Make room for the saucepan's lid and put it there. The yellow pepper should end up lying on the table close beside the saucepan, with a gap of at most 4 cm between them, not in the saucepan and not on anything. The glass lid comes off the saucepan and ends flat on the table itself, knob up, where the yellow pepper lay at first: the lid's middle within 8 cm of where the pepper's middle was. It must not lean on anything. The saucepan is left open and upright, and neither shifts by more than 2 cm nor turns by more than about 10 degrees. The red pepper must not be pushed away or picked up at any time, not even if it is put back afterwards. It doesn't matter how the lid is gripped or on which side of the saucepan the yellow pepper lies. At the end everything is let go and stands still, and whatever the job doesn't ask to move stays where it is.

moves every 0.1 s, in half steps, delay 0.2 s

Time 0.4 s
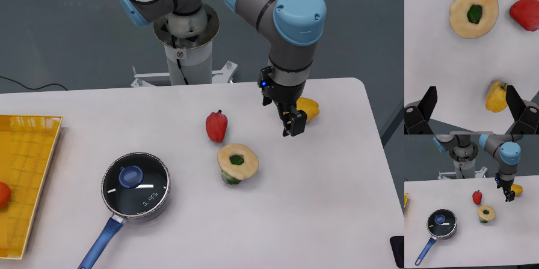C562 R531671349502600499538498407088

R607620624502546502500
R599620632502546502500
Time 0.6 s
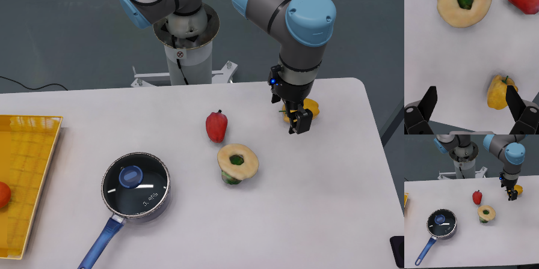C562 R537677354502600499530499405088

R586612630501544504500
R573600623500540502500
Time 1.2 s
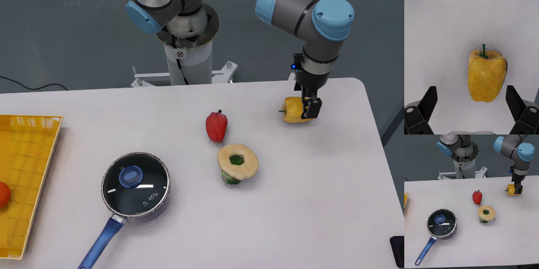C562 R553697376500600500504500400088

R507510515
R504504507
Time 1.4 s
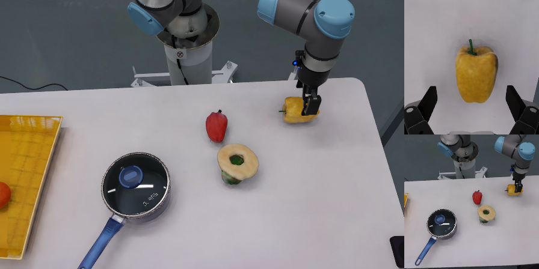C562 R555700380500600500500500400088

R503500503
hold
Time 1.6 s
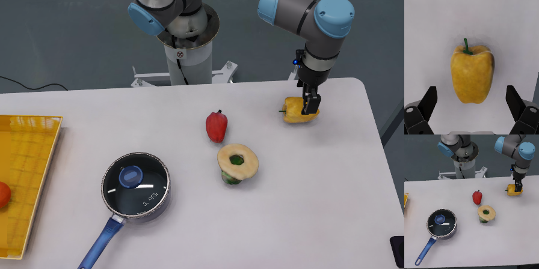C562 R555701381500600500498500400088

hold
hold
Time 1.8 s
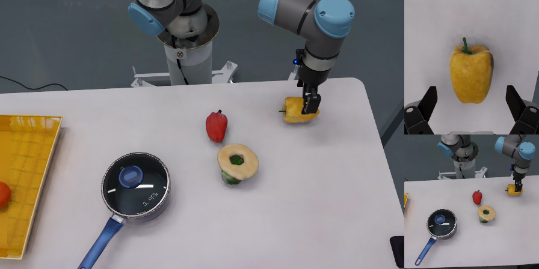C562 R555701382500600500498500400088

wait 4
R498512500
R500526500
R500530500
R500538500
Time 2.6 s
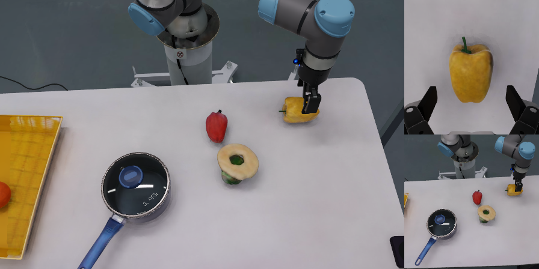C562 R555701382500600500498500400088

R498544500
R498540500
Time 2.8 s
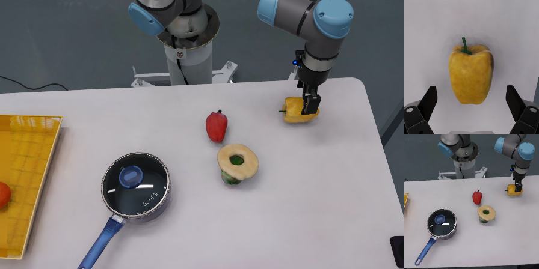C562 R555703382500600500498500400088

R498542500
R498544500
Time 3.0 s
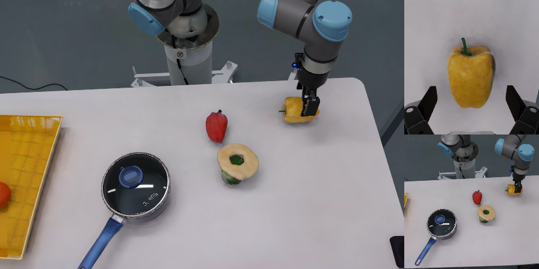C562 R556705382500600500498500400088

R500540500
R500542500
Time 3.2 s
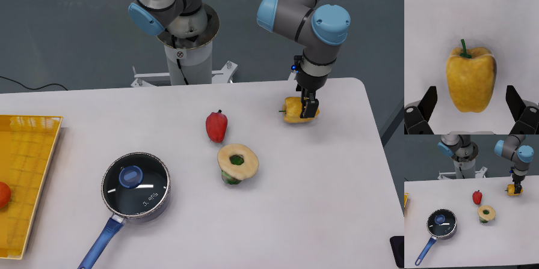C562 R555707382500600500498500400088

R500546500
R498540500
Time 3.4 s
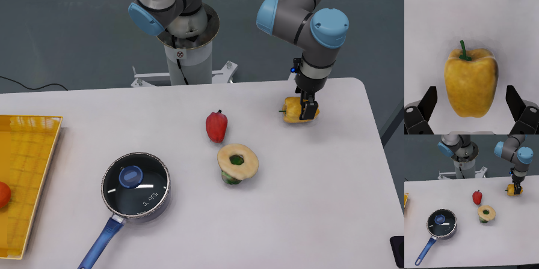C562 R555709382500600500498500400088

R498538500
R498534500
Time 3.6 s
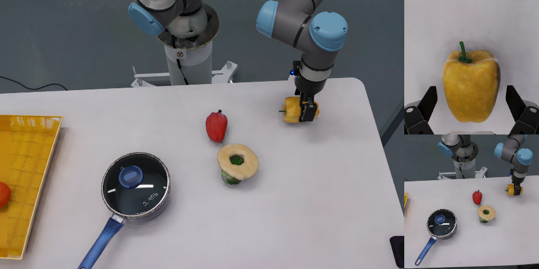C562 R556712382500600500498500400088

R498526500500500502460
R498520500500500502460
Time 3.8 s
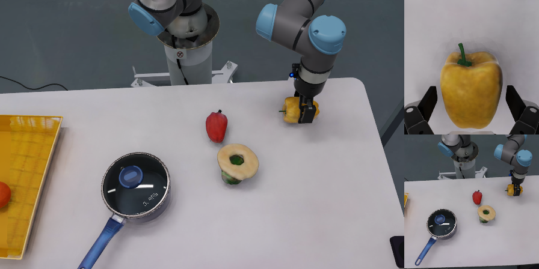C562 R556714382500600500498500400088

R498512500500500502460
R498508500
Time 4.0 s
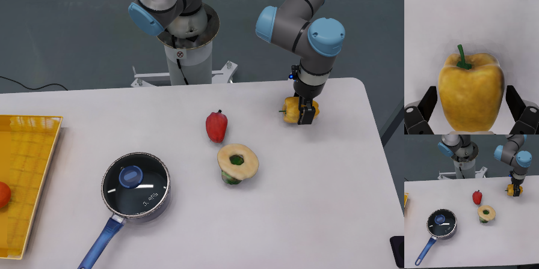C562 R555715382500600500498500400088

R500506500500502500460
R498502502500502500460
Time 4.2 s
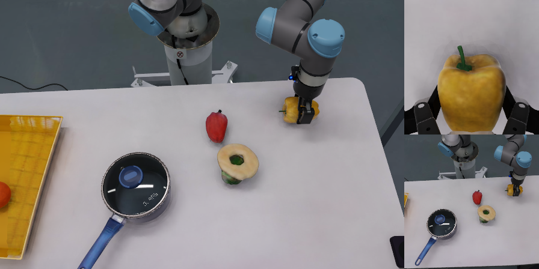C562 R555716381500600500498500400069

R498502502500502500460
R498502502500500502460
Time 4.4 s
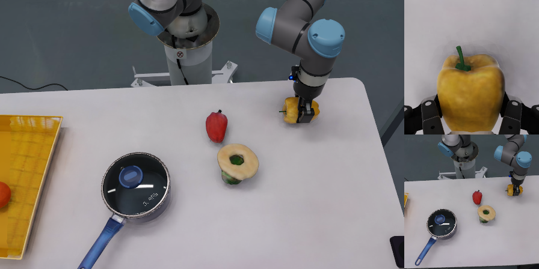C562 R555716381500600500498500400063

hold
hold
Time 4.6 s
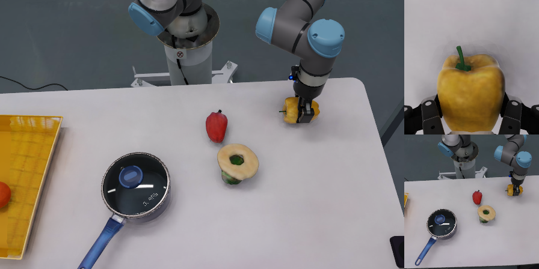C562 R555716381500600500497500400063

hold
hold
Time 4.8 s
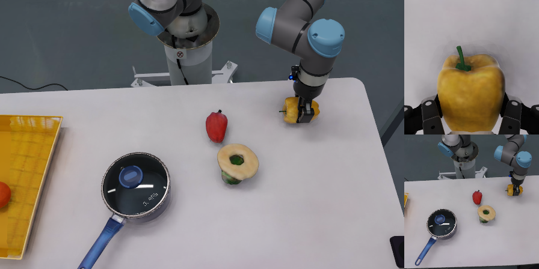C562 R555716381500600500497500400063

R494476499
R487450497
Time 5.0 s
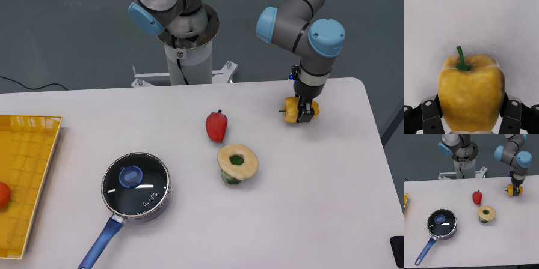C562 R555716382500600500498500400063

R459426482
R433410468500496498490
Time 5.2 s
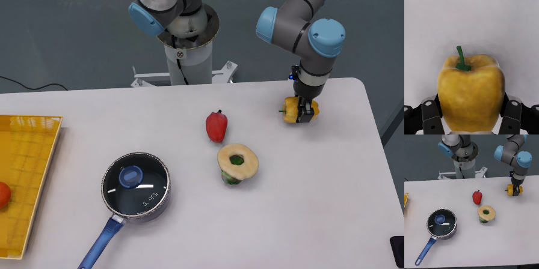C562 R555716382500600500498500400063

R406404455
R388402449500494498490
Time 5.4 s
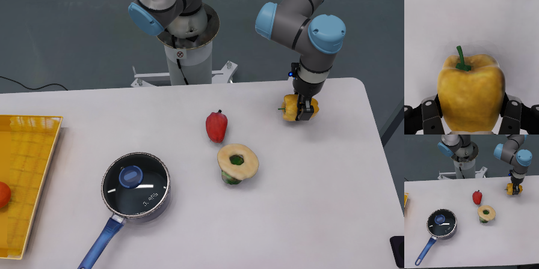C562 R553711381499600500498500400063

R377402445500494500490
R370402443500494500490
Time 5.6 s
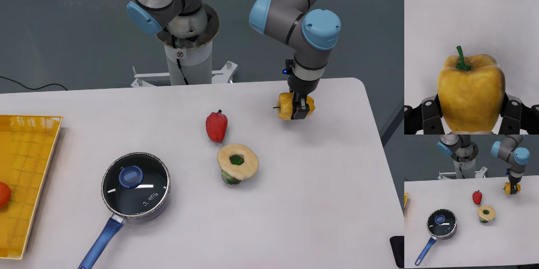C562 R548706379500600500499500400063

R368402443500494500490
R366402442500494500490
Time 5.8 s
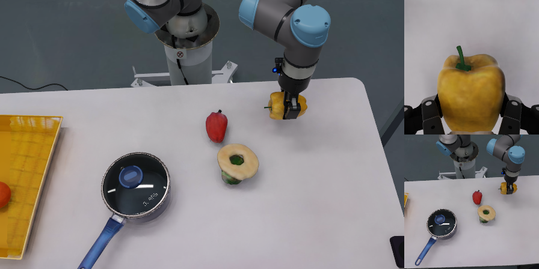C562 R541700375500600500500500400063

R398426457
R432448470
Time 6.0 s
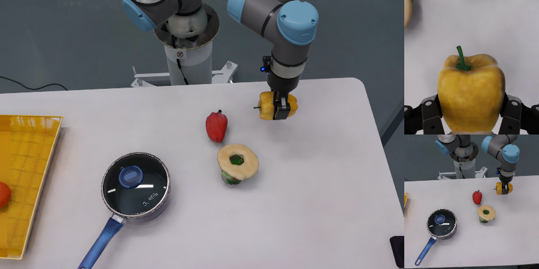C562 R533694372500600500501500400063

R462470484
R482484492
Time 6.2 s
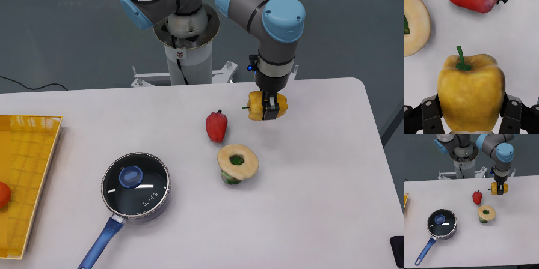C562 R526689369500600500502500400063

R491492496
R497496497
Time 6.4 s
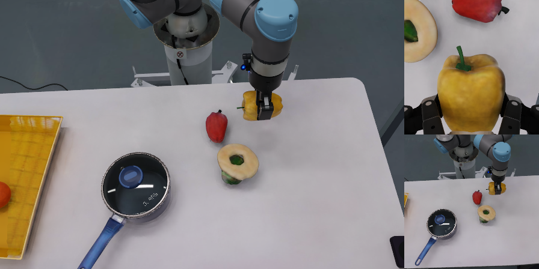C562 R523687368500600500503500400063

hold
hold
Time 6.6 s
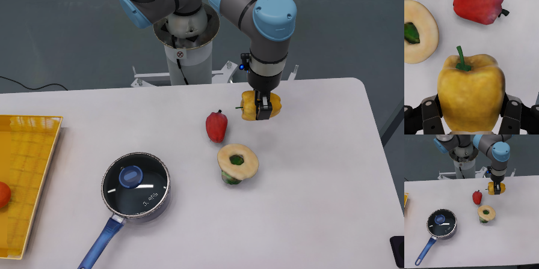C562 R522686367500600500503500400063

hold
hold
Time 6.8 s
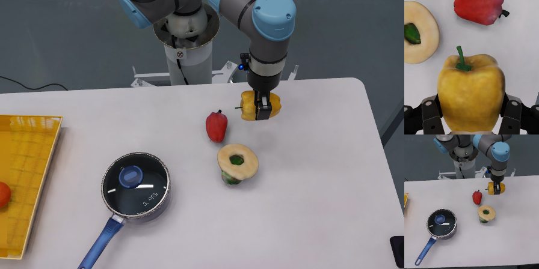C562 R522686367500600500503500400063

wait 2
R488506492
R457512471500496500490
R409524440500494500490
R355534411500490500490
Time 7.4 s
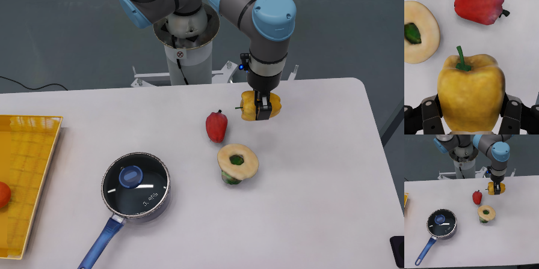C562 R522686367500600500503500400063

R306544394500490500490
R270552389500488500490
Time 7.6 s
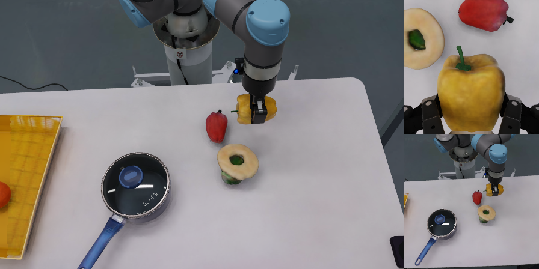C562 R518687364500600500504500400063

R313542415500490500490
R308542428500490500490
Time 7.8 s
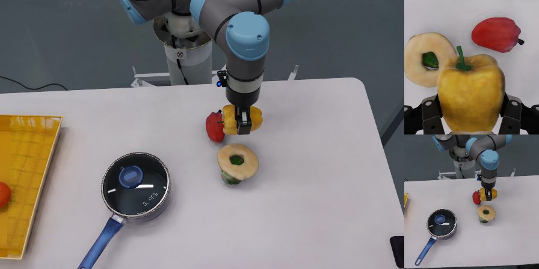C562 R507690357500600500506500400063

R323538443500492500490
R349532458500494500490
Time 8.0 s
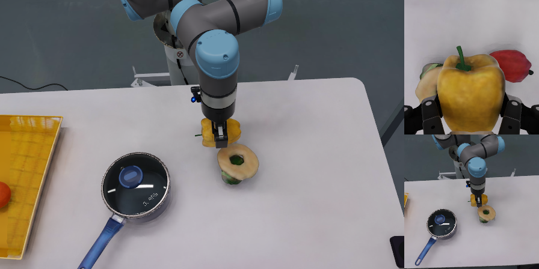C562 R497692352500600500508500400063

R391524471
R433514484
